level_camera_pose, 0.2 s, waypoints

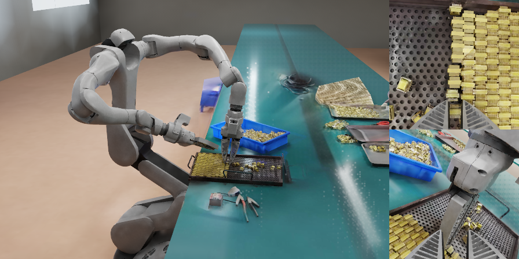R 86 707 1702, 89 42 20, 39 -45 -80, 29. L 153 780 1712, -13 98 -13, -98 -11 14, 15. Camera 815, 0 34 94, 100 0 0
R522677675589542520539455420029 L538695678487598487402489514015

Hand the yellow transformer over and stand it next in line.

R522677675589542520539455420030 L539695678487598487402489514009
